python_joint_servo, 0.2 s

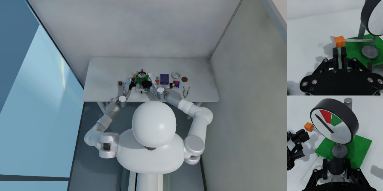R joints 68 20 -89 -75 88 13 -21, 607 69 82, 70 53 -48, 55 -83 -12, 31. L joints -25 34 42 -85 -43 4 16, 630 172 84, 96 -23 -16, -23 -97 0, 5. Camera -165 26 1303, 46 3 -89, 7 -100 0
right.servo_j([1.178, 0.354, -1.557, -1.317, 1.530, 0.220, -0.370])
right.gripper.move(0.031)
left.servo_j([-0.436, 0.585, 0.734, -1.481, -0.749, 0.066, 0.277])
left.gripper.move(0.005)

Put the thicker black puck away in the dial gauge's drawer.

right.servo_j([1.157, 0.393, -1.488, -1.347, 1.644, 0.233, -0.321])
right.gripper.move(0.020)
left.servo_j([-0.330, 0.626, 0.701, -1.556, -0.805, -0.060, 0.233])
left.gripper.move(0.045)
